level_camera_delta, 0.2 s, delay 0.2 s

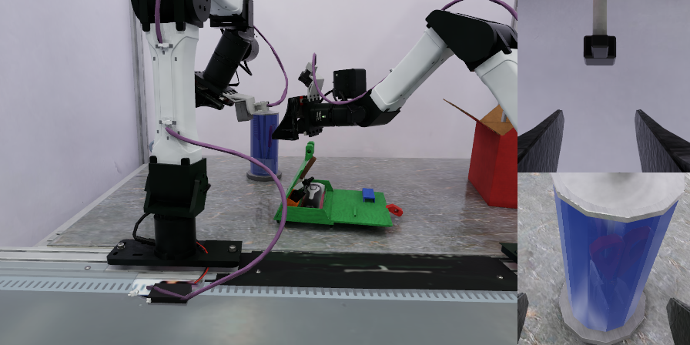R 68 163 1000, -83 11 55, 56 0 83, 86. L -165 92 856, -49 86 13, -25 1 -97, 43. Camera 300, 0 26 96, 100 0 0

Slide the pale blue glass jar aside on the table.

R491509512500500500501 L500500500500500500501
